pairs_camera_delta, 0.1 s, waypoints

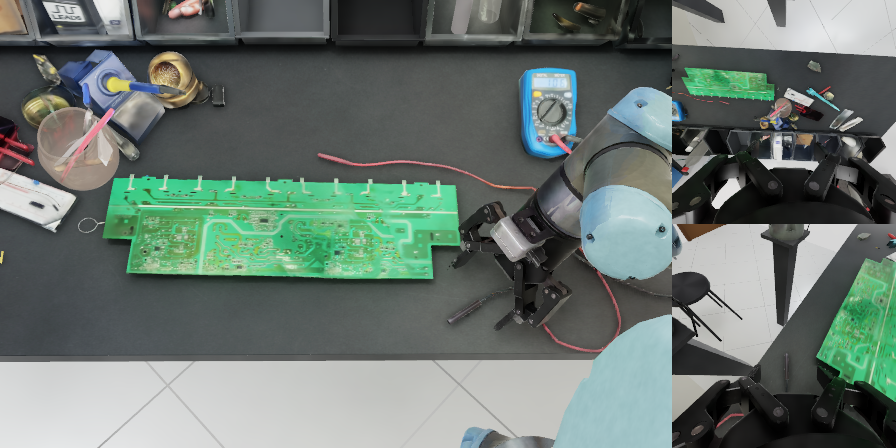R 180 89 848, -41 60 69, -52 -77 36, 88. L -378 -139 533, 0 -5 100, -100 2 1, 88. Camera 847, 0 -45 -89

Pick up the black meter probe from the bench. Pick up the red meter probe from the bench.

R: position x=-4 y=+9 z=+3 rotation rx=-1.5 ry=+0.4 rz=+0.9
